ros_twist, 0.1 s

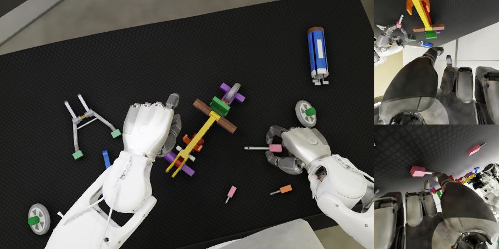R 363 -184 34, 21 41 -89, -94 35 -6, 16, tips -40 -84 194, -38 -107 194, -20 -77 100, 0 -78 94, 18 -84 82. L 471 30 182, 45 -44 -78, 85 -5 52, 16, tips -41 83 191, -40 107 191, -22 77 101, -3 78 96, 16 84 85. Camera 239 62 940, 25 -6 -97, -24 -97 0

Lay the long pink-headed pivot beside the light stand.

right_twist: {linear: {x: 0.004, y: 0.015, z: -0.036}, angular: {x: 0.02, y: 0.01, z: 0.00}}
right_gripper: {position: 0.018}
right_thumb: {thumb_x: 0.000, thumb_y: 0.000, thumb_z: 0.000}
right_index: {index_x: 0.000, index_y: 0.000, index_z: 0.000}
right_middle: {middle_x: 0.000, middle_y: 0.000, middle_z: 0.000}
right_ring: {ring_x: 0.000, ring_y: 0.000, ring_z: 0.000}
right_little: {little_x: 0.000, little_y: 0.000, little_z: 0.000}
left_twist: {linear: {x: 0.000, y: 0.000, z: 0.000}, angular: {x: 0.00, y: 0.00, z: 0.00}}
left_gripper: {position: 0.018}
left_thumb: {thumb_x: 0.000, thumb_y: 0.000, thumb_z: 0.000}
left_index: {index_x: 0.000, index_y: 0.000, index_z: 0.000}
left_middle: {middle_x: 0.000, middle_y: 0.000, middle_z: 0.000}
left_ring: {ring_x: 0.000, ring_y: 0.000, ring_z: 0.000}
left_little: {little_x: 0.000, little_y: 0.000, little_z: 0.000}
